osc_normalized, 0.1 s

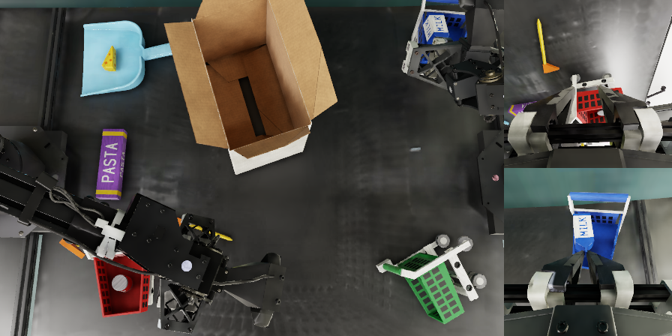R 208 -287 130, 71 -3 -71, -6 -100 -2, 3. L -160 134 119, 0 27 -96, -99 16 5, 32. Camera -165 8 802, 24 3 -97, 1 -100 -3

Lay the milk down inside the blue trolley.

[0.001, -0.003, 0.000, -0.001, -0.005, -0.002, 1.00, -0.010, 0.075, 0.036, 0.019, 0.009, 0.034, -0.10]
